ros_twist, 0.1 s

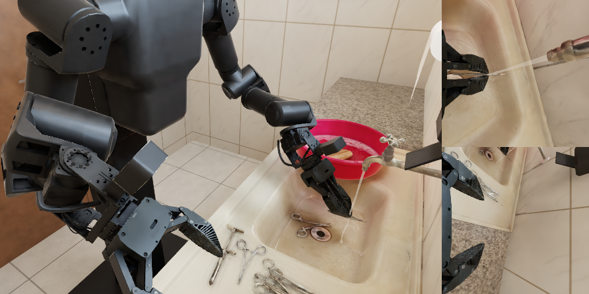R 372 -335 306, 77 22 -60, 25 -97 -2, 95. L 493 166 110, 73 -13 -67, -30 -95 -13, 5. Camera 496 -549 675, -44 75 -49, 86 50 0

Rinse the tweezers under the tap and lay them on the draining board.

right_twist: {linear: {x: 0.000, y: 0.000, z: 0.000}, angular: {x: 0.00, y: 0.00, z: 0.00}}
right_gripper: {position: 0.095}
left_twist: {linear: {x: 0.015, y: -0.002, z: -0.005}, angular: {x: 0.01, y: 0.00, z: -0.02}}
left_gripper: {position: 0.000}
